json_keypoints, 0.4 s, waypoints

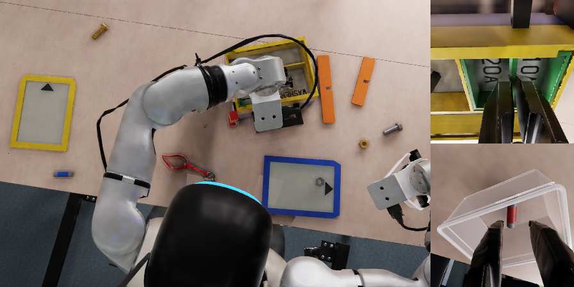R 256 -326 39, 10 -14 -99, 75 66 -1, 24. L 334 15 62, 13 8 -99, -47 88 1, 4. Camera 56 7 920, 17 6 -98, 30 -95 0
{"right": {"points": [244.2, -309.2, 157.2, 240.1, -340.0, 39.3, 272.9, -311.1, 38.7]}, "left": {"points": [319.0, 5.9, 180.7, 328.4, 25.4, 62.1, 339.7, 4.5, 61.9]}}

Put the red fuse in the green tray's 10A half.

{"right": {"points": [243.9, -311.6, 135.8, 240.1, -343.4, 18.1, 272.8, -314.9, 17.4]}, "left": {"points": [318.4, 6.7, 177.7, 328.3, 24.9, 59.1, 337.8, 7.3, 58.8]}}
